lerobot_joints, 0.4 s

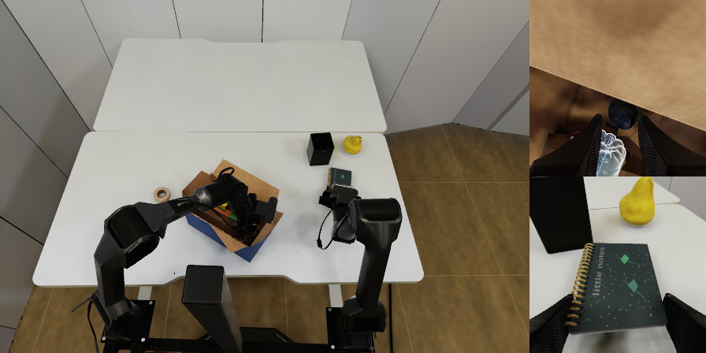R joints 3 122 -35 14 -57 -3, 432 -316 32, 90 -12 -42, -14 -99 -1, 76. L joints -48 112 -82 -12 56 58, 254 -27 97, -4 -26 -97, -99 17 -1, 31. Camera -144 -48 997, 54 0 -84, 4 -100 3
{"right_j1.pos": 3.4, "right_j2.pos": 122.3, "right_j3.pos": -34.5, "right_j4.pos": 13.8, "right_j5.pos": -56.9, "right_j6.pos": -2.6, "right_grip.pos": 76, "left_j1.pos": -47.7, "left_j2.pos": 112.0, "left_j3.pos": -82.4, "left_j4.pos": -12.4, "left_j5.pos": 55.7, "left_j6.pos": 58.3, "left_grip.pos": 32}

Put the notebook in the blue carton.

{"right_j1.pos": 4.1, "right_j2.pos": 107.5, "right_j3.pos": -31.4, "right_j4.pos": 15.2, "right_j5.pos": -53.8, "right_j6.pos": -3.4, "right_grip.pos": 69, "left_j1.pos": -47.7, "left_j2.pos": 107.2, "left_j3.pos": -89.9, "left_j4.pos": -11.8, "left_j5.pos": 65.9, "left_j6.pos": 56.0, "left_grip.pos": 33}
